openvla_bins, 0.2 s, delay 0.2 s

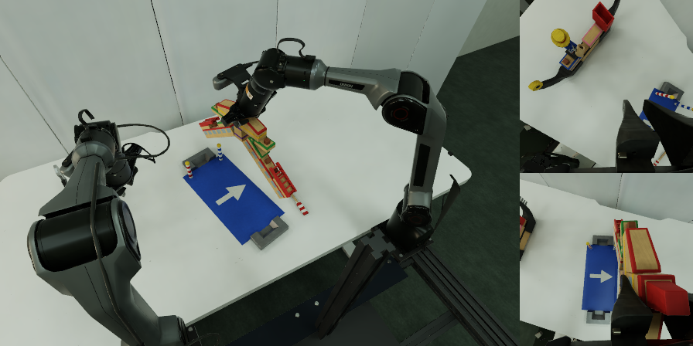R -47 -142 820, -31 29 90, 72 -55 43, 31. L -328 33 753, -18 43 89, 36 -81 46, 25. Camera 804, 0 -63 -78

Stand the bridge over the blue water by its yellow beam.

118 142 126 127 129 129 0 128 128 128 128 128 128 65
